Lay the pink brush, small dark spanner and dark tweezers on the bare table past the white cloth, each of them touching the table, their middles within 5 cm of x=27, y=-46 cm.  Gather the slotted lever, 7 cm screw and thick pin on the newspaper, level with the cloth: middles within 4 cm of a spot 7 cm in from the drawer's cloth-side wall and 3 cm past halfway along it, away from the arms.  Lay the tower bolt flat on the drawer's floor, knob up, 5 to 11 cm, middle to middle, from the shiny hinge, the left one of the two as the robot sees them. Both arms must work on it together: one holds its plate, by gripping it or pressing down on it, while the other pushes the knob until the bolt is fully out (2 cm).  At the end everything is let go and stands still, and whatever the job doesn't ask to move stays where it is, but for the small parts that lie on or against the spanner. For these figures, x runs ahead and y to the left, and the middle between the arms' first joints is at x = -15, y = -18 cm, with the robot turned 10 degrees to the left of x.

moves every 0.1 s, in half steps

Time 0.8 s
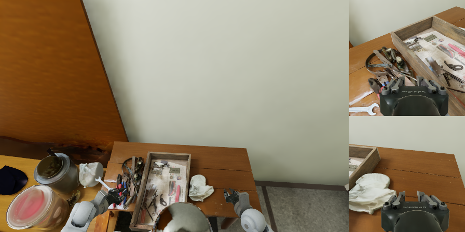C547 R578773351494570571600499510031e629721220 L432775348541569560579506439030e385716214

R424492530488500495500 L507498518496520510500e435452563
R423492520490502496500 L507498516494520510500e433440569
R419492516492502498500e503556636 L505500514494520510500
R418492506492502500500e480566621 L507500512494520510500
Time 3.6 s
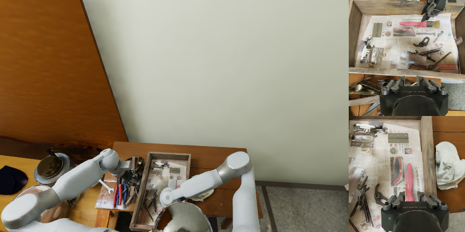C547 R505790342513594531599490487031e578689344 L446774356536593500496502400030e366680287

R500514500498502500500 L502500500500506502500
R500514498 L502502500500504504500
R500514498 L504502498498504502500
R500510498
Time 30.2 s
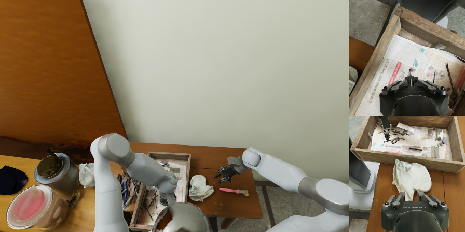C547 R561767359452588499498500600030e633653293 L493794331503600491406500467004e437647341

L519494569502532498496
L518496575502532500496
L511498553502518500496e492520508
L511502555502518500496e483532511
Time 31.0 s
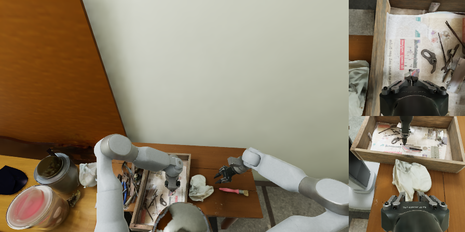C547 R561767359452588499498500600030e633653293 L498794352500600491400500505004e436654344

L508506534500518500496
L511508531500518500496
L509512528500526500496
L509510524500520498496e492532510
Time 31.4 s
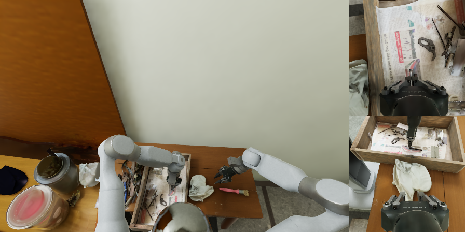C547 R561767359452588499498500600030e633653293 L500796358498600492402500521004e438658346

L503512516500508500496e484538509
L504516510
L506516508500502500496
L504512508
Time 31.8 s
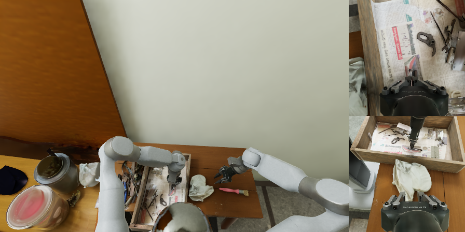C547 R561767359452588499498500600030e633653293 L500799360498600492403500523004e436663348

L502512506e488526505
L502512506e484530505
L504512504498502498496
L504508506
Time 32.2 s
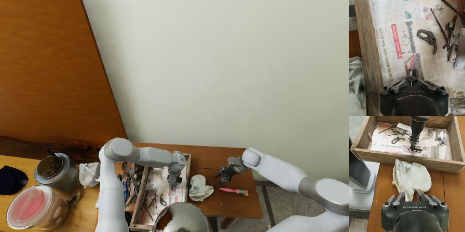C547 R561767359452588499498500600030e633653293 L501801361498600491403501525004e435668348

L502506506
L500502502
Le494510502
Le494508502
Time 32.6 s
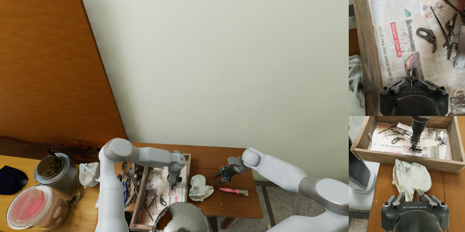C547 R561767359452588499498500600030e633653293 L501801362499600492403501524004e434669348

hold
hold
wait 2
L502498500500500500514
L502498500500500500510
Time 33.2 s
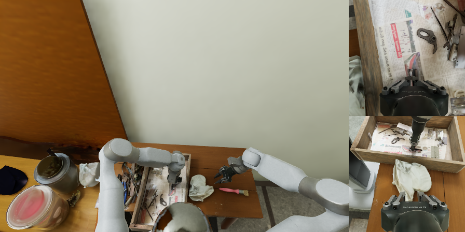C547 R561767359452588499498500600030e633653293 L501802362499600491403501525009e433669348

L498488498496486500508
L494476494490472498500
L490474500490466496500e456504490
L490478498490466496500e454508490
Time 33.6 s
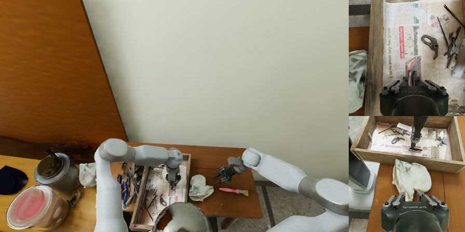C547 R561767359452588499498500600030e633653293 L499797360503599485400504505013e428669347

L489484487490468496500
L485486483490468496500
L481488479488468495500
L479488479488468495500
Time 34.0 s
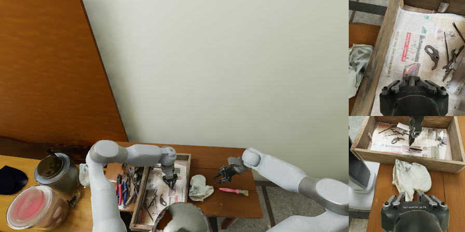C547 R561767359452588499498500600030e633653293 L496794357511597478402507481013e419669344

L475490475488466495500
L471494473488466495500
L468498466488468495500
L466500462488468495500
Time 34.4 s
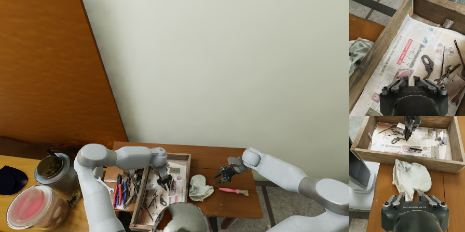C547 R561767359452588499498500600030e633653293 L491793351520594474410508457013e408670339

L466500458488468495500
L466502460488470495500
L477502473492482498500
L483502479494482498500
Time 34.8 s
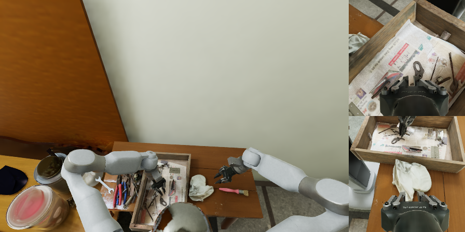C547 R561767359452588499498500600030e633653293 L485794345527592472419506442013e399672333

L485502479492478498500
L481504479492480498500
L487504483492480498500
L489506483492480498500
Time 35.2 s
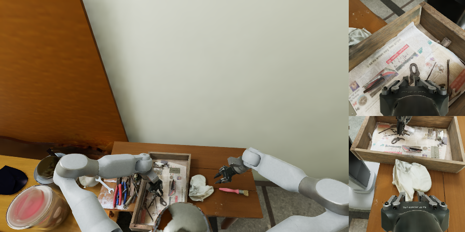C547 R561767359452588499498500600030e633653293 L482794342534590472430504429013e392673328

L491506486494482498500
L491506488494486498500
L493508488492484498500
L495510490492480498500
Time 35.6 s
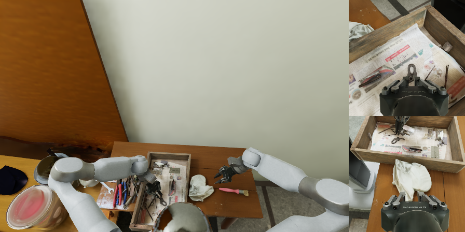C547 R561767359452588499498500600030e633653293 L481794341538588473438503422013e388675325

L492510492492478498500
L496506492494488498500
L498504494
hold
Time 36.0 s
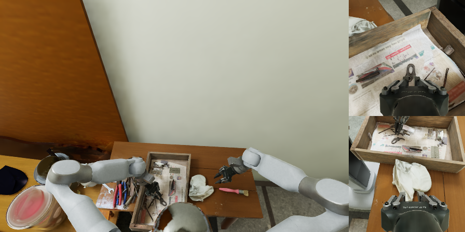C547 R561767359452588499498500600030e633653293 L480795340542587473445501416013e386676323

hold
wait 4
L508510494500498500524
L517516489500498500524
L517514483500500502517
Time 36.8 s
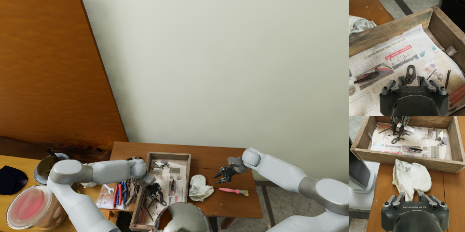C547 R561767359452588499498500600030e633653293 L482798339542587474446501416035e387677324

L515510485500500502505
L510510491
L504512494
L502512498
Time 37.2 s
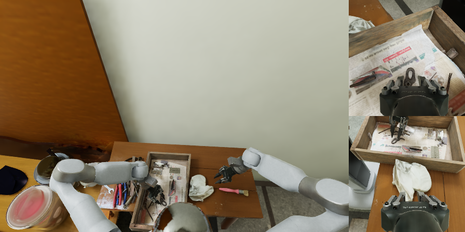C547 R561767359452588499498500600030e633653293 L484799337542587473446500416037e388678325

L502512500
L502512498
L500512498
L498508500
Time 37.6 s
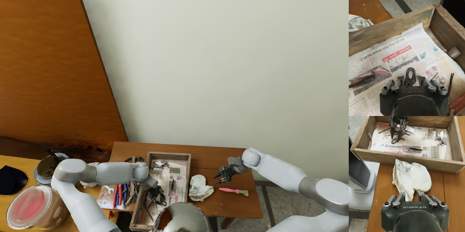C547 R561767359452588499498500600030e633653293 L484802337542587474447500415037e389679326

hold
hold
hold
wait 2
L498502500500500500471
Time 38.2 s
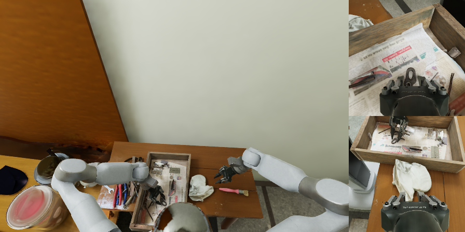C547 R561767359452588499498500600030e633653293 L484802337542587474446500416033e389679326

L498502500500500500471
L496502498500500500480
L498502498500500500483
L498502498500500500483
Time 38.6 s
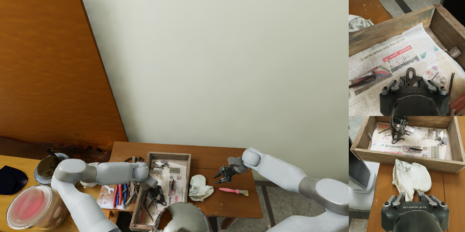C547 R561767359452588499498500600030e633653293 L484802337543587474446501416027e389679327

L498502498500500500483
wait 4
L504482502500514502490
L510464508500528502490
L529456529500536498490
L536462542502536498490
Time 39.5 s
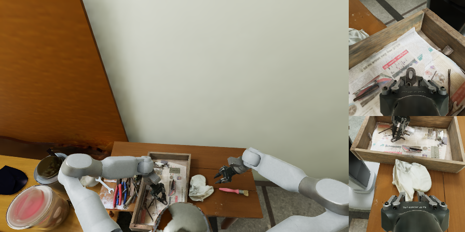C547 R561767359452588499498500600030e633653293 L487797338535587464430499429027e396677332

L545474552502534498490
L553480559502532498490
L538488544502520498490
L538494544502518498490
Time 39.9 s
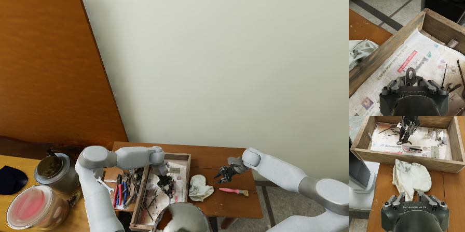C547 R561767359452588499498500600030e633653293 L494794347527587459417500444027e411676341

L546500546500526500490
L550498547500522498490
L540504544500520498490
L532510538500524498490
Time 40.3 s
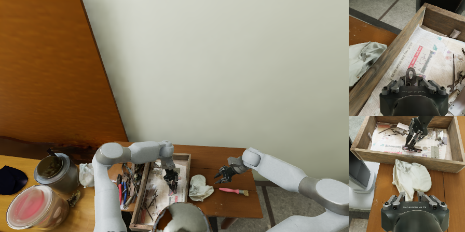C547 R561767359452588499498500600030e633653293 L502795354519586454408499461027e424679347

L534508532502522498490e571506520
L517502523502510500490e542494510
L509506514
L507512512500502498490
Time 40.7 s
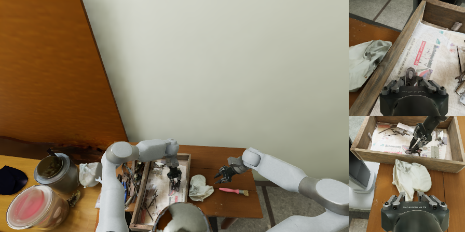C547 R561767359452588499498500600030e633653293 L505797358516587453405500467027e433681350

L512514507
L510512506
L508508506
L508506504
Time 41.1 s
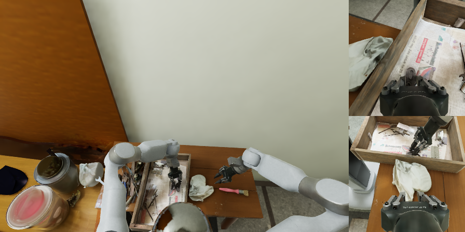C547 R561767359452588499498500600030e633653293 L506800359516587453405500468027e435683350

L508506504
L510506504500502498490
L508506504
L506502502
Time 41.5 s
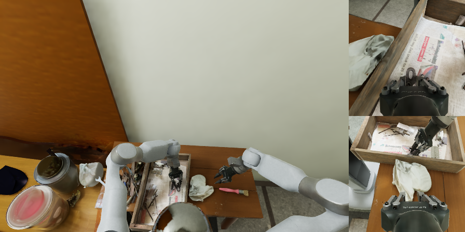C547 R561767359452588499498500600030e633653293 L507802360516587453405500469027e437684351

hold
hold
hold
L502500500500500500514
L502498498500500500511
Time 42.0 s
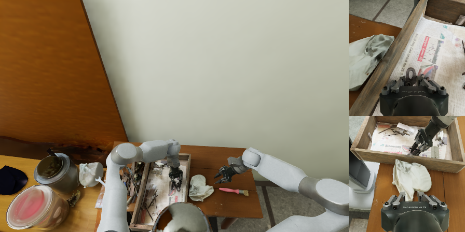C547 R561767359452588499498500600030e633653293 L507802360516587453405500469031e436683350

L494484498510510500509
L488468495522520501500
L477458489526526501500
L469460480526528501500
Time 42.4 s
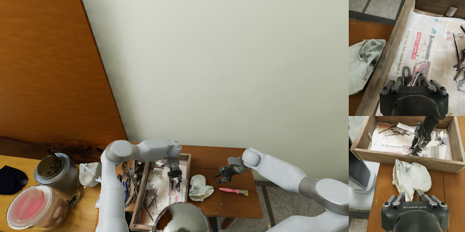C547 R561767359452588499498500600030e633653293 L503797361508594466402502482036e432675349

L451468474526526503500
L443470469524526503500
L463480472514518501500
L463484472512514501500
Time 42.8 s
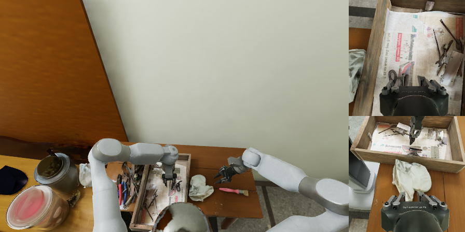C547 R561767359452588499498500600030e633653293 L493793358502598480400501497036e423665345

L445486477518518501500
L445484473516518501500e439478471
L448486467518520501500
L441486471524524501500
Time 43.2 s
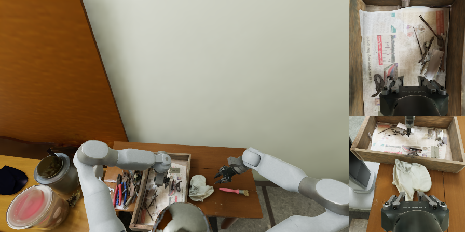C547 R561767359452588499498500600030e633653293 L480791356498600496401499510036e412661339

L463490472514516501500
L471492473510514500500
L465488486516516501500
L463490478514516501500
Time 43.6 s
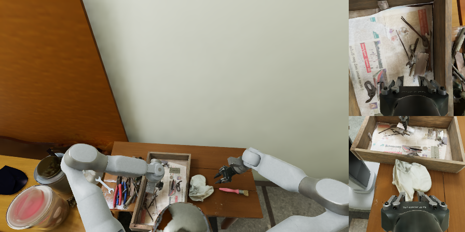C547 R561767359452588499498500600030e633653293 L472789353497600508402496521036e404659333

L479492481508510500500
L483494485506508500500
L482492491508508500500
L485494487506508500500
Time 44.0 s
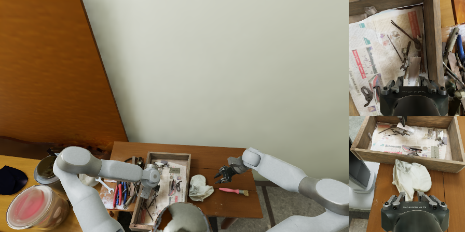C547 R561767359452588499498500600030e633653293 L467789351497599513404493527036e399658330

L489494489506506500500
L490494494504504500500
L490494494504504500500
L492494496504506500500
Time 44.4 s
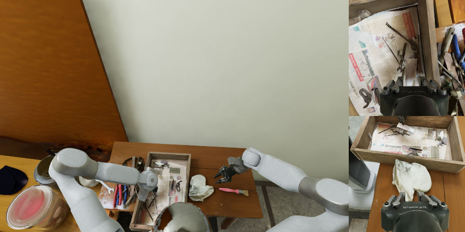C547 R561767359452588499498500600030e633653293 L465788350497598517405492529036e396658327

L492496494504504500500
L494496494504504500500
L496496494
L500494498
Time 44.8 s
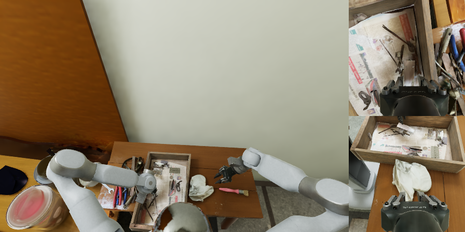C547 R561767359452588499498500600030e633653293 L463788349497598519405491531036e395658326

L502494500
L502496500
L502496498
L502496498
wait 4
L500514498500502498507
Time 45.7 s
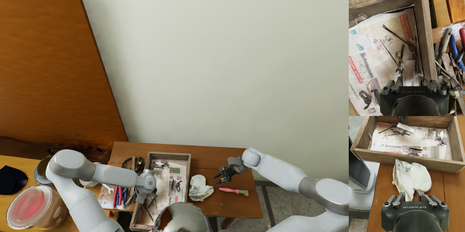C547 R561767359452588499498500600030e633653293 L464788349498598520406491532037e395658326

L500526496500504498507
L496526492498504500505
L498522496
L498520498
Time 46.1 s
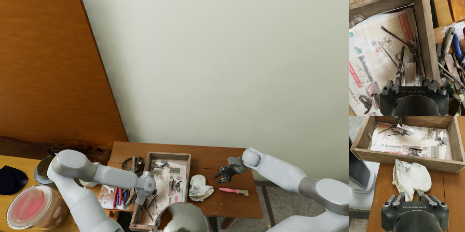C547 R561767359452588499498500600030e633653293 L463791348499598519406492534043e395660327

L498520498
L498514500
L500512502
L500512502
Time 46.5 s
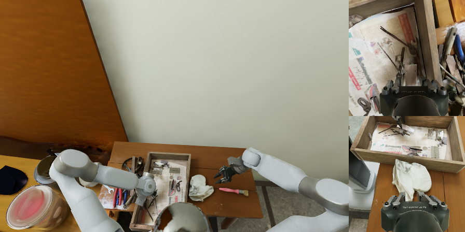C547 R561767359452588499498500600030e633653293 L463794348498598519406492534043e396662328

L500514502
L498516500
L498514500
L500508500
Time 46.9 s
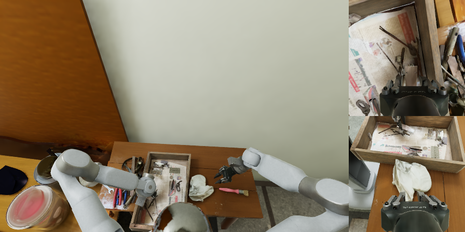C547 R561767359452588499498500600030e633653293 L463796348498598519406492534043e396663329

L500504502
hold
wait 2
L500502500500500500471
L500502500500500500471
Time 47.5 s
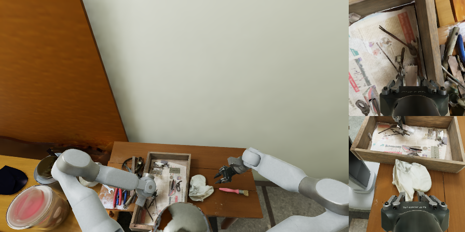C547 R561767359452588499498500600030e633653293 L463797348498598519406492534033e397663329

L500502500500500500479
L500502500500500500483
L500502500500500500483
L500502498500500500483
R484492493507500510521 L504472498
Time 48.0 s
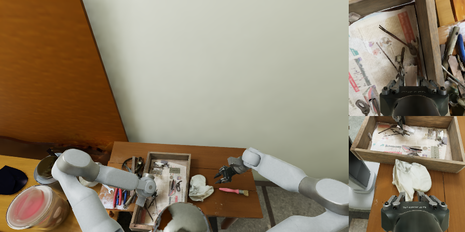C547 R561767359451587500498499600033e634654292 L463796348498598519406492534032e396662329

R469482486513502521521 L508442498
R477488485509502514514 L510450504
R473488483511502515500 L514458503489494489490
R461480482515502523500 L514452499475486483490
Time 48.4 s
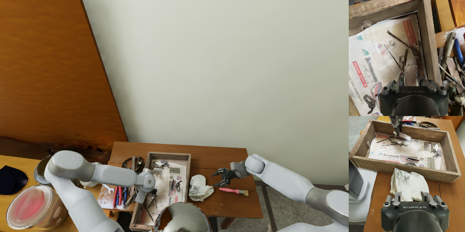C547 R555764357440580509500489599050e639659283 L465787346502599511405499531032e393658324

R455478474517502527500 L519442523477484481490
R455478476519504527500e534562430 L517446521477484481490
R453476474517504529500e530568429 L517448517477482479490
R451474474517504529500 L519448515475482479490
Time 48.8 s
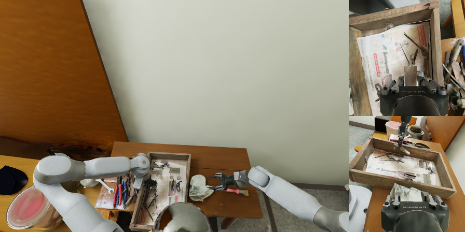C547 R548760353428567518505479598050e645669271 L468778347514599494403515520032e388656318

R453474476519504527500 L523446511475484481490
R453476472517502527500 L525444513477484481490
R455480472517502527500 L528442507475482481490
R455480474517504527500 L530442507475482481490
